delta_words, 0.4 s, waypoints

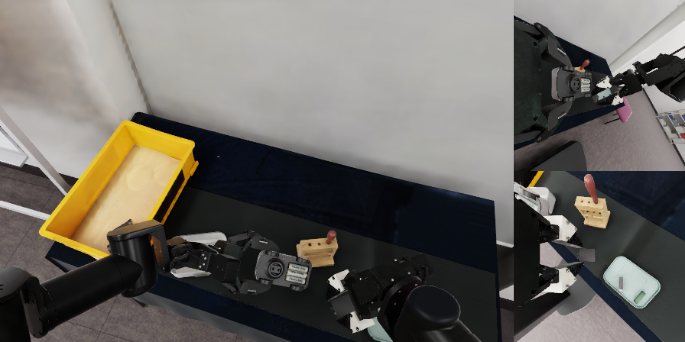R 202 982 202, -16 99 2, 36 8 -93, 47. L 46 865 271, 85 53 4, -23 43 -87, 76. Camera 1058, 0 84 53, 100 0 0

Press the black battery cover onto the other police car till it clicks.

R left 15 up 125 away 6 tipaway 7 cw 9 tipleft 23 close 46 L right 0 close 40
